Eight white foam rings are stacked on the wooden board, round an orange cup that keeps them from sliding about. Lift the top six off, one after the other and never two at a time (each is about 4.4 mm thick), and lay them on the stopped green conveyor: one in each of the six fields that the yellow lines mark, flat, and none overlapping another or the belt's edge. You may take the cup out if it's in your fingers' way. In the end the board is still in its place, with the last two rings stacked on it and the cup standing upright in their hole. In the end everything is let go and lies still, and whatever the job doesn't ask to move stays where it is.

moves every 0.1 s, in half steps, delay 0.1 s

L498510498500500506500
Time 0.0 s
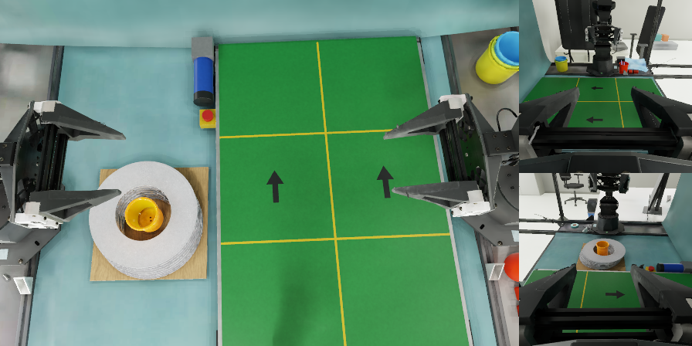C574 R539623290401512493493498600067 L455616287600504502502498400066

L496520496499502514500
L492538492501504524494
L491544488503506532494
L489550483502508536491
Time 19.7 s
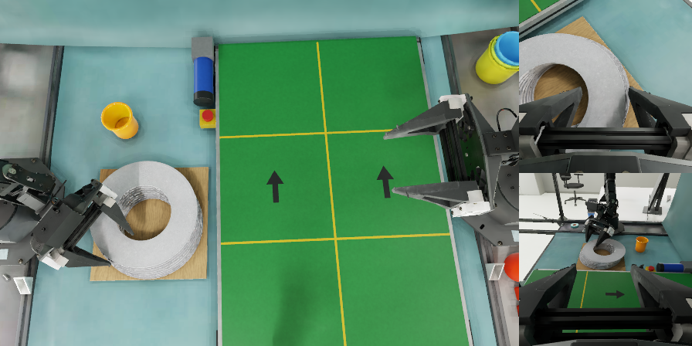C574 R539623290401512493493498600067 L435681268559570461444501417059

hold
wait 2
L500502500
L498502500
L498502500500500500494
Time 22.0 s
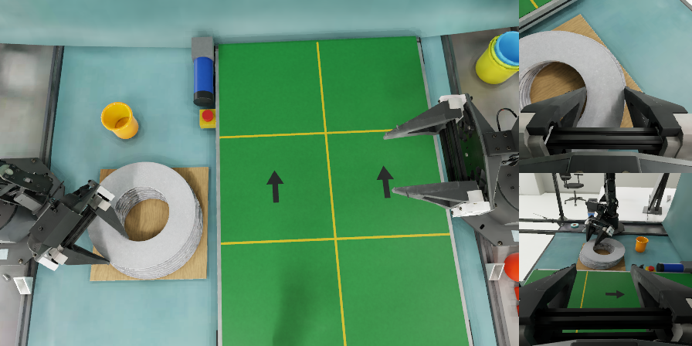C574 R539623290401512493493498600067 L433679267558571460445497416047

L561462535506486494490
L563472535506484494490
L570480537504482496490
L578486540502480496490
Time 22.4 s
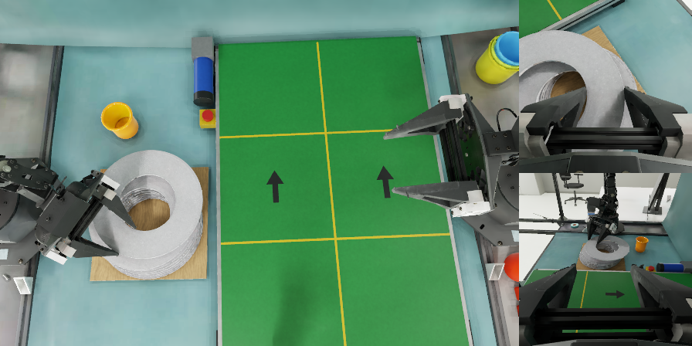C574 R539623290401512493493498600067 L441675272562571466452500412047

L588488544502478496490
L563490533500484496490
L565488533500486496490
L572488537502486496490
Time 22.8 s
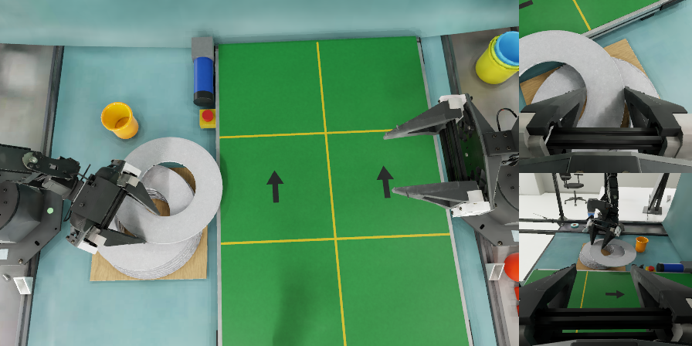C574 R539623290401512493493498600067 L451675277565571472461499408047

L586488544502484496490
L563488533502488496490
L565488533502490496490
L572486537502490496490
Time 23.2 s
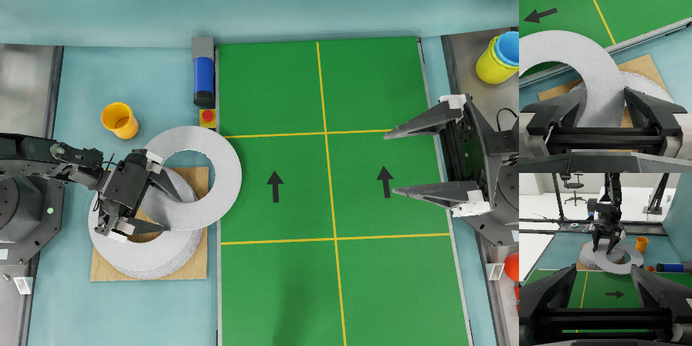C574 R539623290401512493493498600067 L461675283566571477467499405047

L584486544502488496490
L563486533502492494490
L563486533502492494490
L572484537502492494490
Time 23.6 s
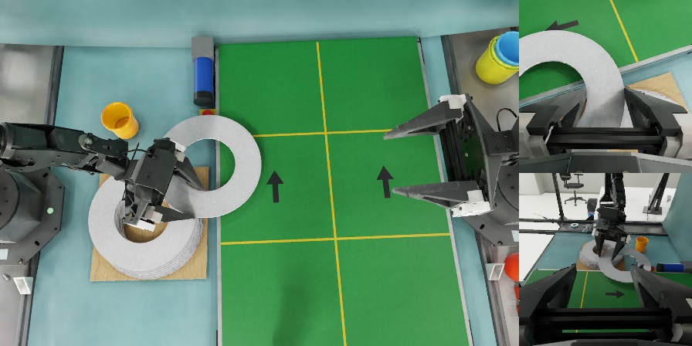C574 R539623290401512493493498600067 L471675288567571480472499404047

L586484544502490494490
L563484533504494496490
L563482533504494496490
L572482537504494494490
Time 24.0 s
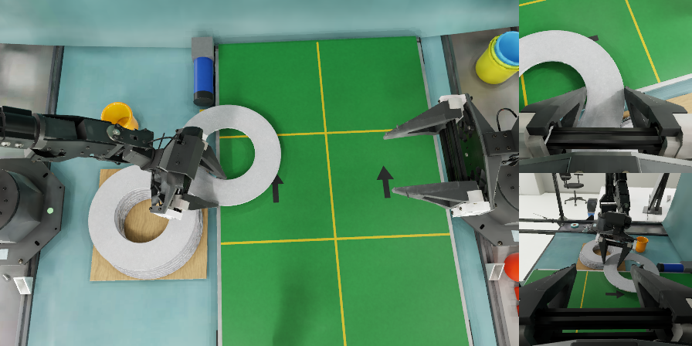C574 R539623290401512493493498600067 L481675293567572483477499403047

L586480546504494494490
L563480535502496494490
L565478535504496494490
L572478539504496494490
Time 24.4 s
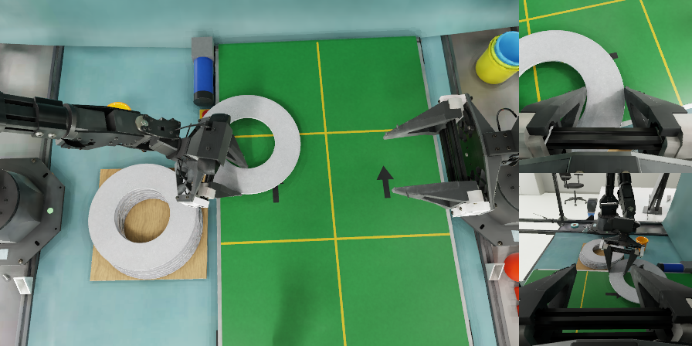C574 R539623290401512493493498600067 L491676299568572485480499402047

L586476544504496492490
L563476533504496492490
L565474533504496492490
L574472539504496492490
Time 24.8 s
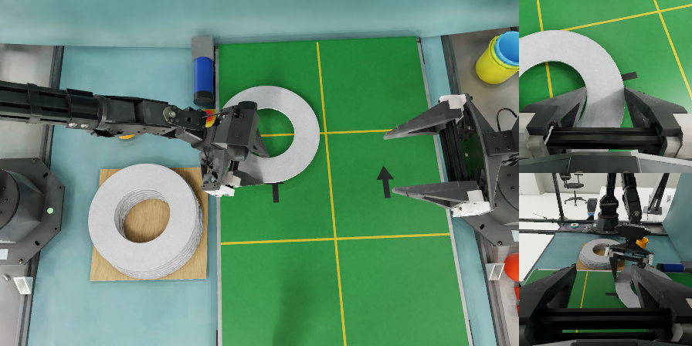C574 R539623290401512493493498600067 L501676304568572487482499402047

L588470546504496492490
L565470535504498492490
L565466535506500492490
L574468539504498492490
